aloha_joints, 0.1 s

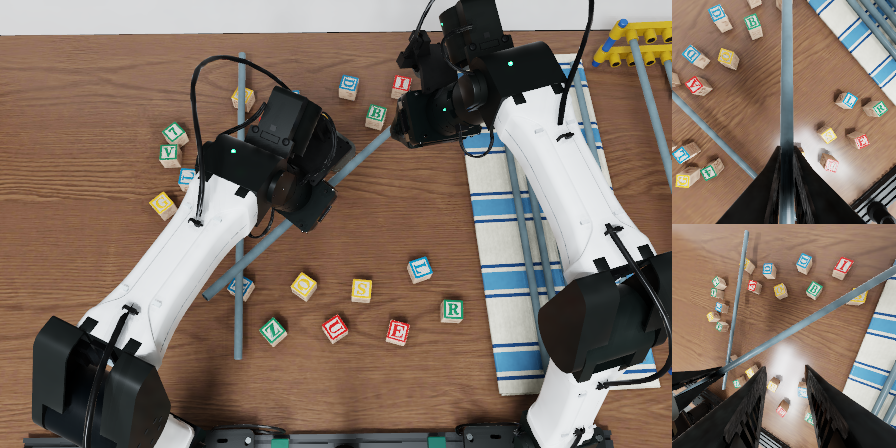R joints 17 113 110 -66 -20 4, 421 -73 224, 25 40 -88, 31 -89 -32, 40. L joints -27 96 81 -54 8 14, 338 61 180, 26 -29 -92, -66 -75 5, 12. Camera 17 31 925, 35 0 -94, -1 -100 0
[-0.466, 1.674, 1.413, -0.938, 0.145, 0.236, 0.12, 0.290, 1.969, 1.919, -1.151, -0.343, 0.064, 0.39]

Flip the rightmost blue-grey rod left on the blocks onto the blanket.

[-0.404, 1.678, 1.380, -0.872, 0.279, 0.528, 0.00, 0.239, 1.855, 1.775, -1.106, -0.375, -0.210, 0.40]
